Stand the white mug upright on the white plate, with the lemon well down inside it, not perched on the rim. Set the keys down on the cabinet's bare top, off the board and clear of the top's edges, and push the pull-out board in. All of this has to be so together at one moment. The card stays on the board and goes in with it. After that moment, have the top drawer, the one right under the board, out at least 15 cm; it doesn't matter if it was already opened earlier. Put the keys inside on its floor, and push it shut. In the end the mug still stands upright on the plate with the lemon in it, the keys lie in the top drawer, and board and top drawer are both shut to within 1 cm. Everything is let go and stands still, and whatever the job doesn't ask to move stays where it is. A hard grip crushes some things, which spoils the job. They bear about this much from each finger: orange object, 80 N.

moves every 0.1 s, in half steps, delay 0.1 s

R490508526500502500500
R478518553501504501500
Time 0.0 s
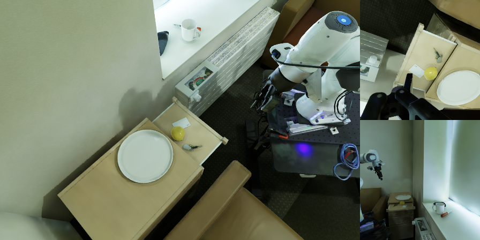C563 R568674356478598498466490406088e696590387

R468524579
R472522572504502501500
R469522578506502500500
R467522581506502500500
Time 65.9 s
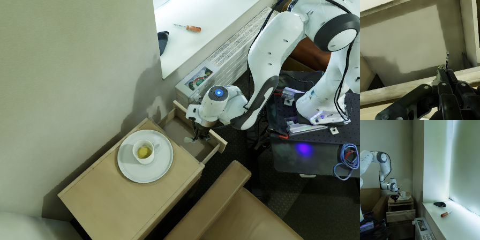C563 R520759361486599492549500413006e597609389

R521546533497494500493
R511566515499492501493
R500586503499492501493
R491600498499494501493
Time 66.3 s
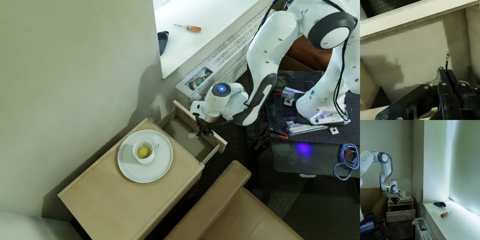C563 R524767367487599492549500413006e594613391

R483604492499494501493
R476578491500494503493
R471578490500494503493
R470580491500494503493
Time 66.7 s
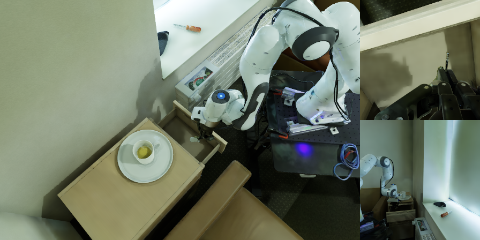C563 R526780367488599492549499413006e588622390

R470590491500494503493
R471572493500494503493
R473572491500496503493
R471566493500496503493
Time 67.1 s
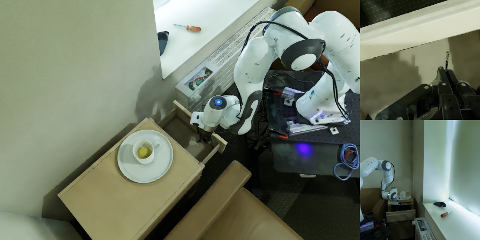C563 R525791366488599492549499413006e584631388

R471562493500496506493
R473556491499496504493
R476548491
R476540491
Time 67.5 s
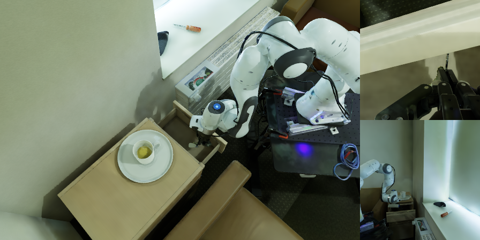C563 R525799366488599492550499413006e581638387

R474532493
R474522493
R476520494
R478518494
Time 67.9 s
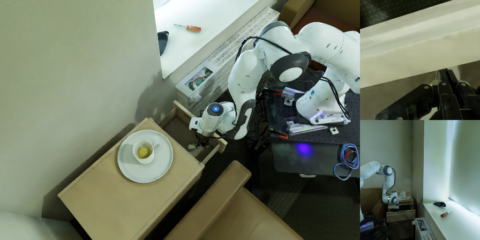C563 R524803366488599492549499413006e580642387

R478520494
R480522495
R480518495
R480514495502496504493
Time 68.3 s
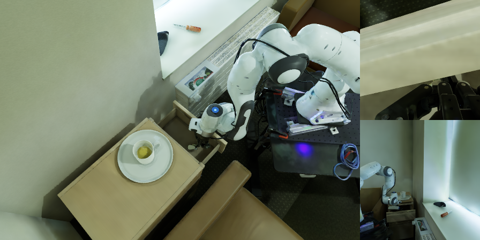C563 R524805366488599492549499413006e580644387

R481508494502496504494
R480504492
R481504491
R481502494
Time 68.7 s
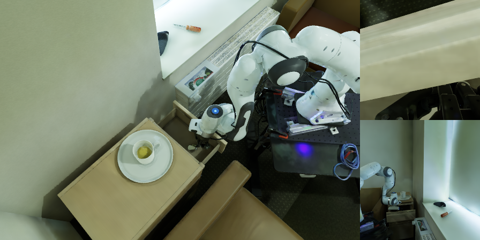C563 R524806366488599492550500414006e579645386

R484504496
R490504499
R494504500
hold
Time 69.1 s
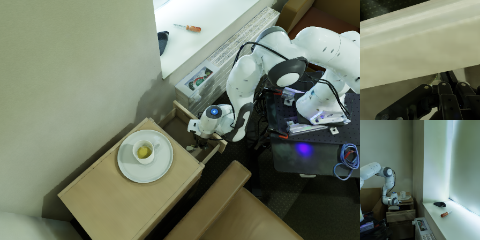C563 R522806365487599492551500414006e579646386

hold
hold
hold
hold
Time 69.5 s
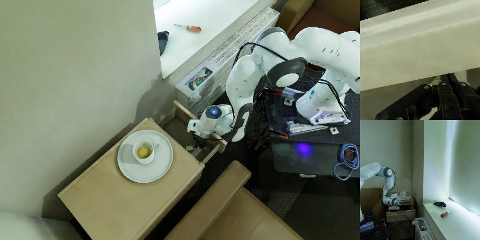C563 R522806366486599492551500414006e579647385

R503498497
R503498497
hold
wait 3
R501496501499500499520
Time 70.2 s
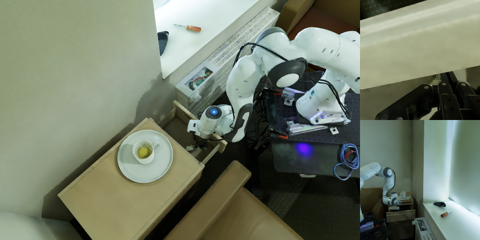C563 R522806365487599492551500414006e579647385

R501494501499500499520
R504448504500498497519
R507402507500494497509
R515360511501492496500
